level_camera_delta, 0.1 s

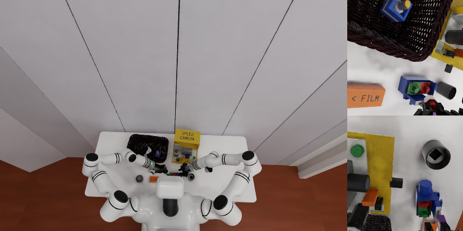R 60 1304 351, -51 86 1, 1 1 -100, 18. L -42 1309 355, 60 79 -5, 78 -58 22, 12. Camera 1435, 1 85 52, 100 -1 0

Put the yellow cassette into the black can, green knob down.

R499498501497500500499 L506512501511515511488
